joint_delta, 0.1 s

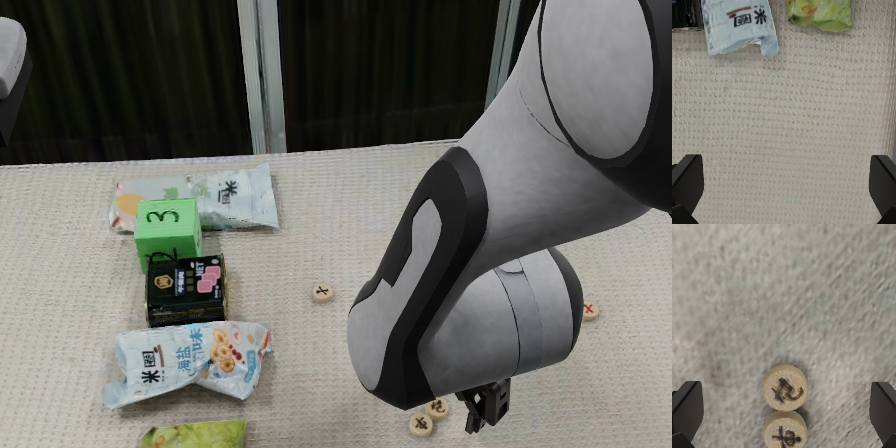R joints 16 8 -1 -161 0 169 15, 357 -156 26, 0 0 -100, -71 -71 1, 85. L joints 1 -40 0 -152 -1 114 45, 340 250 312, 2 -1 -100, -100 -2 -2, 85. Camera -131 -27 800, 70 -3 -72, -4 -100 0

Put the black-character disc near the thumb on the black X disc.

R500507502501503507500500
